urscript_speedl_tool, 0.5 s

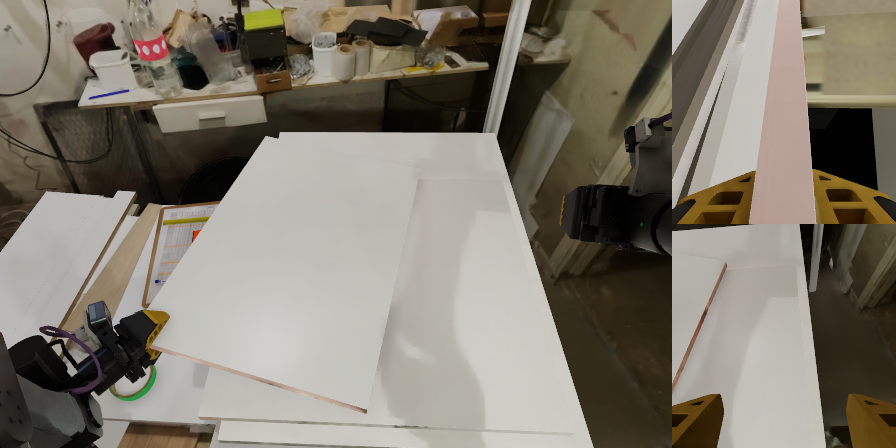R 327 386 351, 7 65 75, 99 1 -10, 60. L -291 635 334, 61 11 78, 9 -99 8, 18. Camera 712, 0 76 65, 100 1 0

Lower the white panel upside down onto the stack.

speedl(in_tool([0.000, 0.000, 0.000, 0.00, 0.00, 0.00]), a=5) # right
rq_move(89) # right
speedl(in_tool([-0.003, -0.092, 0.003, 0.03, -0.03, -0.24]), a=5) # left
rq_move(255) # left
